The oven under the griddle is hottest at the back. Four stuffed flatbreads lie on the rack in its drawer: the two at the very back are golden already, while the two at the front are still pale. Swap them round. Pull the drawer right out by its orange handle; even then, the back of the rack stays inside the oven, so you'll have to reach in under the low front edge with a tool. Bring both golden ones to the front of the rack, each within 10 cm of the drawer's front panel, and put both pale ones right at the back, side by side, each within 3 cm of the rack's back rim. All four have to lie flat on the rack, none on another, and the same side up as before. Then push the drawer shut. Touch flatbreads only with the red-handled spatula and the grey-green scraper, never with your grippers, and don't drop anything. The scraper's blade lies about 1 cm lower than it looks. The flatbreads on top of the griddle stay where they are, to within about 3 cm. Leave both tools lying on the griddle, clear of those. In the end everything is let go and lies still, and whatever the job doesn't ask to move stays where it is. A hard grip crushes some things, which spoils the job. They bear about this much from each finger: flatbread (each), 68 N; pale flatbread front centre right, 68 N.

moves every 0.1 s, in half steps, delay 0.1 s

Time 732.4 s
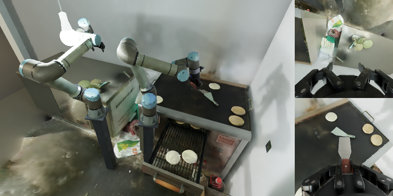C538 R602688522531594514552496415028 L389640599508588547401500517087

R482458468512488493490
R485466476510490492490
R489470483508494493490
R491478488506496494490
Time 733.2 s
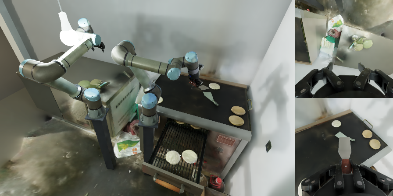C538 R597678515535590526559500419028 L389640599508588547401500517087

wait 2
R503500497
R508504487497498499490
R516508469495496498490
R524514449490494497490
R528520430487492498490
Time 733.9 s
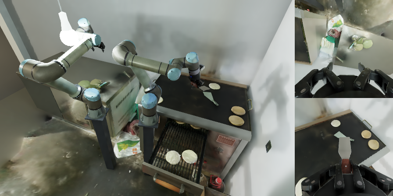C538 R599679512536590525560498420028 L389640599508588547401500517087

R531524416484490497490
R532528399482490498490
R530532385480488499490
R525540370477488502490
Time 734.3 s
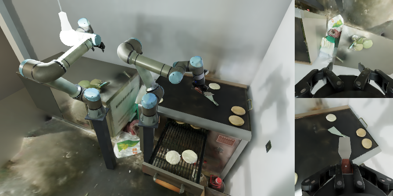C538 R605683496536592518565489425028 L389640599508588547401500517087

R520542356475486503490
R512542347475484503490
R501546338476482504490
R488548332477482506490
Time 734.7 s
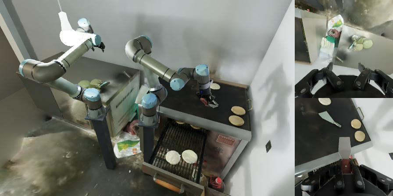C538 R608691469534594507572479434028 L389640599508588547401500517087

R474552329476480511490
R459554330477480513490
R447556330479478514490
R435556332482480515490
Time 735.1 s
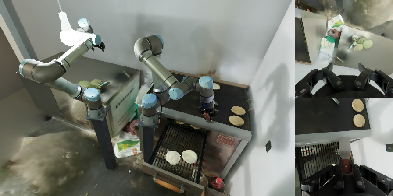C538 R603700438528596496581475447028 L389640599508588547401500517087

R420558340485478516490
R411556347485478518490
R399554358488478519490
R393556371490480519490
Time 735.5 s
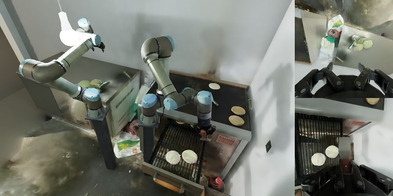C538 R588710409518598490590479461028 L389640599508588547401500517087

R389552383492480518490
R388550398495480517490
R389548412498482518490
R394544424499484515490
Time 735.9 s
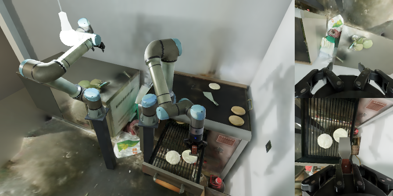C538 R568719388509599487596488474028 L389640599508588547401500517087

R400540436498486513490
R411536447500486513490
R422532460502488510490
R437526472503490508490
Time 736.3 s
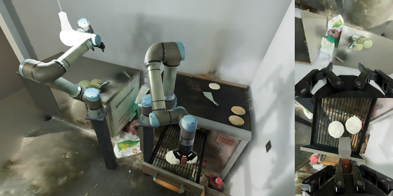C538 R550726376501599487599496483028 L389640599508588547401500517087

R452518479502494506490
R473512491
R488506496
hold
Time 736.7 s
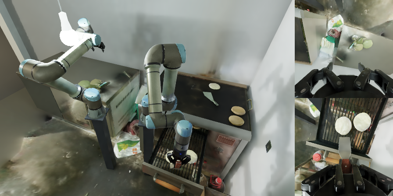C538 R543729373499599488599500487028 L389640599508588547401500517087

hold
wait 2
R498512505
R493522509500502500490
R490530514500504500490
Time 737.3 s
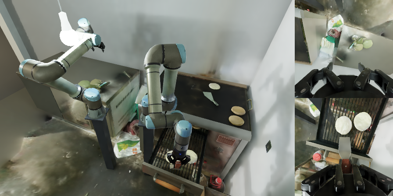C538 R542730373499599488599500487028 L389640599508588547401500517087

R490530514500506500490
R491530516
R493520511
R497510514
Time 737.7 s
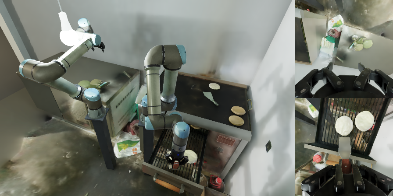C538 R541735375498599488599500484028 L389640599508588547401500517087

R502504516
R503506526506502500490
R506508530508502499490
R506508534512500498490
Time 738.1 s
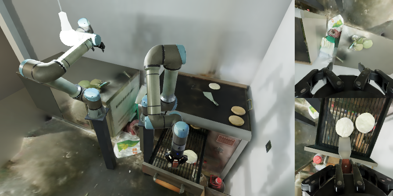C538 R540737379498599490599500484028 L389640599508588547401500517087

R507508531510498498490
R506508534510500498490
R506510534510500498490
R506508534510500498490
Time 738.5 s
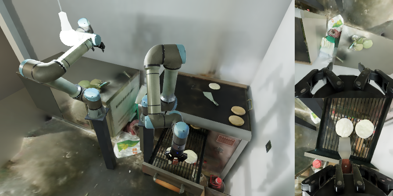C538 R541739384499600496599500484028 L389640599508588547401500517087

R506508528510500498490
R506508530510500498490
R507510531510500498490
R506510534510500498490
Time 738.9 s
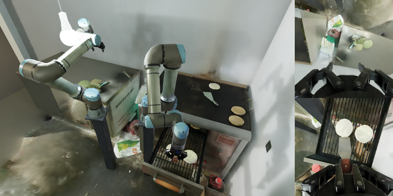C538 R542740390500600503599500483028 L389640599508588547401500517087

R505510532510500498490
R506510534509500497490
R508510533510500498490
R505510532510500498490
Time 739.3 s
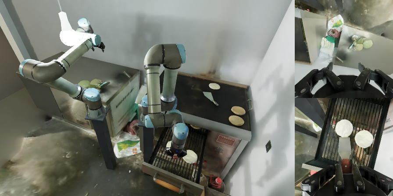C538 R543742395501600509599500484028 L389640599508588547401500517087

R506508528508500499490
R504506522506500498490
R500500506
R499494492
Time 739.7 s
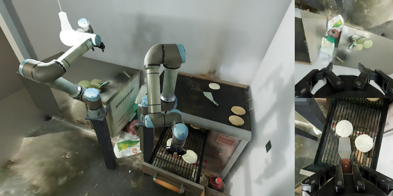C538 R544744400502599514599500483028 L389640599508588547401500517087

R497494486
R500486494
R499476498
R499466496
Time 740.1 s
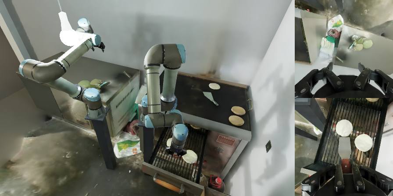C538 R544742398502599514599500483028 L389640599508588547401500517087

R499466496
R499466496
R499476498
R499488498
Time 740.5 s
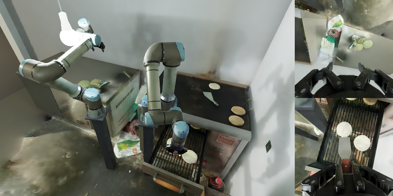C538 R544736398502599514599500483028 L389640599508588547401500517087

hold
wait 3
R530494517506504498490
R585484552519512493490
R607478567523516494490
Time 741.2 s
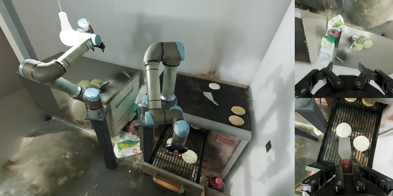C538 R544735398503599515599500483028 L389640599508588547401500517087

R570486547516510496490
R521498516
hold
hold
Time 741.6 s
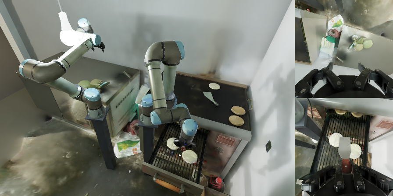C538 R558732407507597524597499476028 L389640599508588547401500517087

hold
R518514515504502499490
R560544553512510493490
R608578603526518489490
R630592642536524487490
R617582647537524491490
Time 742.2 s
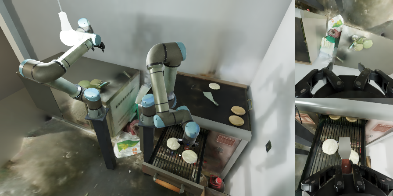C538 R570741418513593533595497469028 L389640599508588547401500517087

R576554611526518497490
R533526556513508500490
R507506514
hold
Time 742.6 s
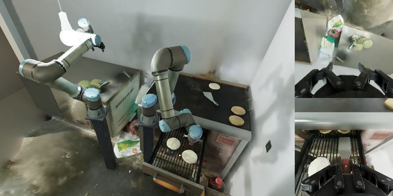C538 R583750436520587545592500460028 L389640599508588547401500517087

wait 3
R503512503
R505522507504500499490
R506532511
R505532513
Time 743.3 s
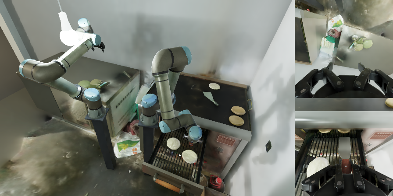C538 R584753436520587546592500460028 L389640599508588547401500517087

R504532511504500499490
R505528513
R507522519506500498490
R511514524
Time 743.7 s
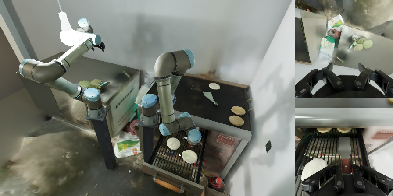C538 R584758438521585548592500460028 L389640599508588547401500517087

R510510526
R512506528502500499490
R511504530
R514502533
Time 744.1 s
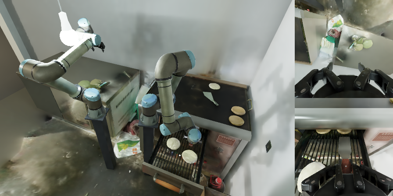C538 R587760442521585549592500460028 L389640599508588547401500517087

R512502532502500499490
R513502531
R513502531
R510502522
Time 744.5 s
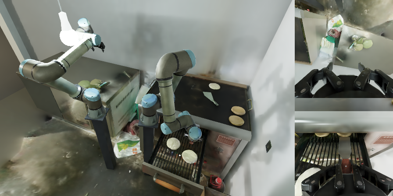C538 R589760448522584550592500460028 L389640599508588547401500517087

R508502523502500499490
R510502526
R512504534
R514504533502500499490
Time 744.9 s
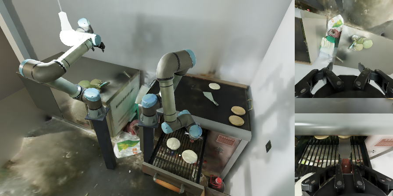C538 R591760451522584550592500460028 L389640599508588547401500517087

R513504531
R513502531
R508502523
R508502523502500499490
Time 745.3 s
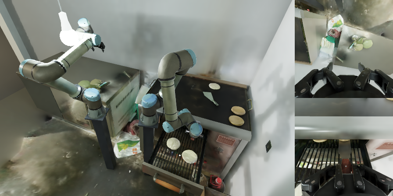C538 R593761457522583551592500460028 L389640599508588547401500517087

R510502526
R512502534
R512502534502500499490
R512502532
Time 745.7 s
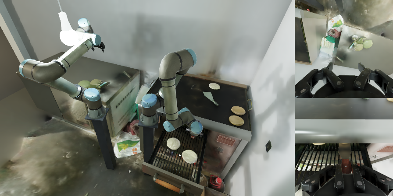C538 R595761462523583551591500460028 L389640599508588547401500517087

R512502532
R508502523
R500504506513500495490
R495504491523500492490
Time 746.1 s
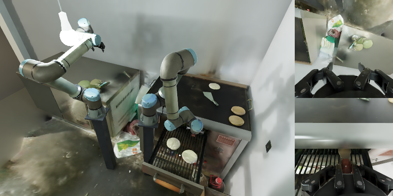C538 R597761466523582552592500460028 L389640599508588547401500517087

R490502478519500493490
R490498474508500497490
R487496471
R488496468
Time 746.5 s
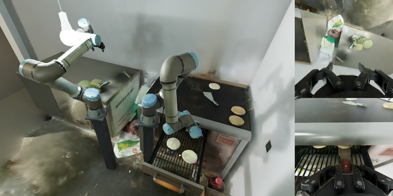C538 R595762463526576560592501460028 L389640599508588547401500517087

R487496469501500497490
R487496469
R487496469
R490498472
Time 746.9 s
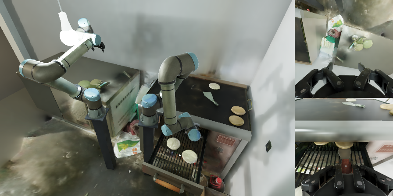C538 R593761457527575560592500460028 L389640599508588547401500517087

R490498472502500499490
R488498472
R487498471
R487498471
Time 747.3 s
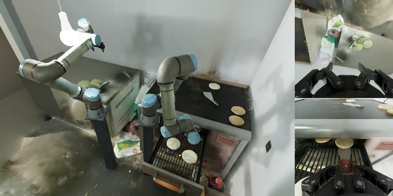C538 R591761452527574561592500460028 L389640599508588547401500517087

R487498471502500499490
R485498471
R485498471
R489498474502500499490
